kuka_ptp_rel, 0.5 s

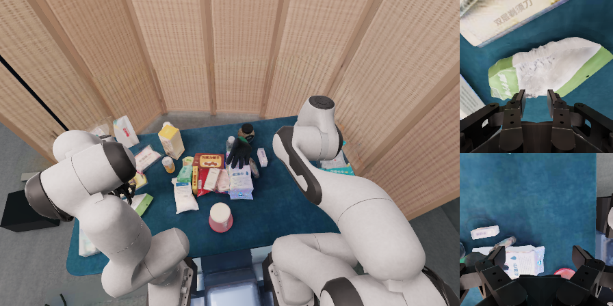R joints 0 -41 -1 -152 0 112 45, 335 -251 322, 1 2 -100, -100 0 -1, 85. L joints 29 13 2 -139 14 124 -31, 299 473 73, -48 -5 -87, 10 -100 0, 30. Camera -126 16 1117, 54 -3 -84, -5 -100 0

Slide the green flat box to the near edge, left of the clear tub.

L: PTP_REL {A1 0.01, A2 0.54, A3 0.02, A4 0.04, A5 0.07, A6 0.51, A7 -0.11}
L: GRIP(29.6)
